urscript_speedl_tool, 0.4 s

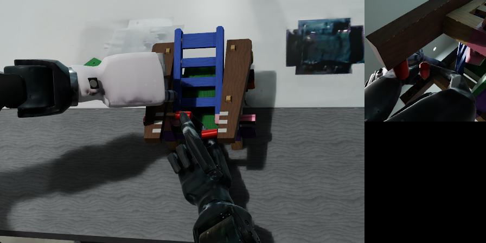R -111 600 493, -37 -62 69, 10 71 69, 13, tips 3 93 172, 5 130 183, -7 91 119, -28 92 121, -46 95 119. L -160 601 540, 5 87 49, 99 1 -12, 34, tips 14 101 164, 16 159 170, 22 103 108, 41 105 108, 58 110 105. Camera 720, -15 77 62, 98 19 0

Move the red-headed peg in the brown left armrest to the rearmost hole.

speedl(in_tool([-0.007, -0.031, -0.031, 0.02, -0.08, 0.03]), a=5) # right
rq_move(255) # right
set_thumb([0.000, 0.000, 0.000]) # right
set_index([0.000, 0.000, 0.000]) # right
set_middle([0.000, 0.000, 0.000]) # right
set_ring([0.000, 0.000, 0.000]) # right
set_little([0.000, 0.000, 0.000]) # right
speedl(in_tool([0.000, 0.000, 0.000, 0.00, 0.00, 0.00]), a=5) # left
rq_move(255) # left
set_thumb([0.000, 0.000, 0.000]) # left
set_index([0.000, 0.000, 0.000]) # left
set_middle([0.000, 0.000, 0.000]) # left
set_ring([0.000, 0.000, 0.000]) # left
set_little([0.000, 0.000, 0.000]) # left
